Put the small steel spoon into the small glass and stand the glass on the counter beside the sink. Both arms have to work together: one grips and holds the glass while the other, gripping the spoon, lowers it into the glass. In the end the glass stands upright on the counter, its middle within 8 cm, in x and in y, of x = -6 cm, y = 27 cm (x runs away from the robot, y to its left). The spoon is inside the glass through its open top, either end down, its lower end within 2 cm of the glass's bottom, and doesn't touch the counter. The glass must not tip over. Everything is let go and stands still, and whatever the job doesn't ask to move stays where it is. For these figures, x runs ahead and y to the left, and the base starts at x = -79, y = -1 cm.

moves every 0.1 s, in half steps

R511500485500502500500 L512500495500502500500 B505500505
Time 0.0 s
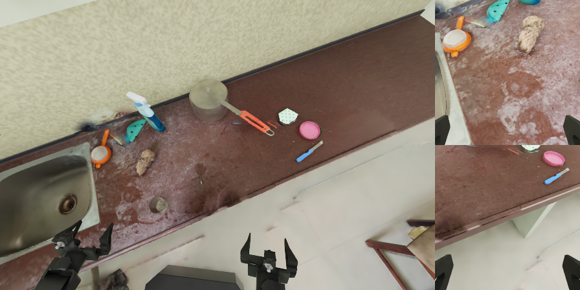C568 R536648235520553583598484487099e528627117 L395654245499556583598516490099e378627129

R513502469500504500500 L525500488500504500500 B510500510
R522502454 L530498483500506500500 B515500515
R526498453500504500500 L538500478500508500500 B518501517
R529492459502506498500 L540500480500508500500 B520501518
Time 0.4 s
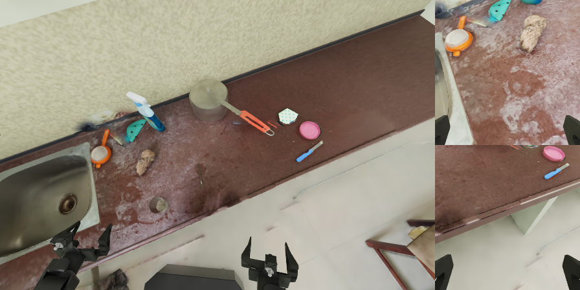C568 R536649232520554582598484487099e528627114 L394654245499556583598517491099e378627128

R525492460502506498500 L543498481500508500500 B520501518
R523496456 L543496481500508500500 B520501518
R526496456502504500500 L543498479500508498500 B520501518
R528494457502506498500 L543498480500508498500 B520501517
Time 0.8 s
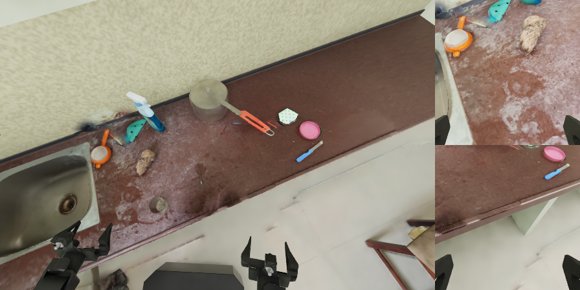C568 R536649233520554582598484487099e529626115 L394653245499556583598517490099e378628129

R524494457502506500500 L541498478500506500500 B520501517
R525494457502504500500 L541498479500508500500 B521502518
R527496457500506498500 L544498479500508498500 B521502518
R527494458500506498500 L540498481500506498500 B521502518
